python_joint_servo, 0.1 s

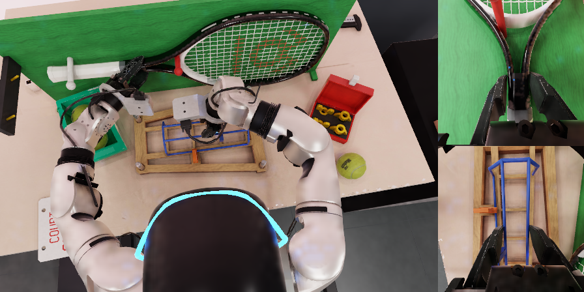R joints -86 -29 66 17 20 54 65, 313 5 72, -2 34 -94, 100 1 -1, 43. L joints -58 48 -39 46 33 -37 7, 447 128 154, 78 -63 -7, -6 3 -100, 32. Camera 59 -4 692, 31 -4 -95, -11 -99 0
right.servo_j([-1.497, -0.511, 1.145, 0.305, 0.347, 0.950, 1.141])
right.gripper.move(0.043)
left.servo_j([-1.014, 0.831, -0.678, 0.806, 0.571, -0.642, 0.119])
left.gripper.move(0.032)

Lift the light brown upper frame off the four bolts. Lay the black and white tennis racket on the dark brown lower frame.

right.servo_j([-1.498, -0.509, 1.144, 0.307, 0.341, 0.951, 1.145])
right.gripper.move(0.000)
left.servo_j([-1.012, 0.831, -0.680, 0.793, 0.571, -0.635, 0.117])
left.gripper.move(0.000)
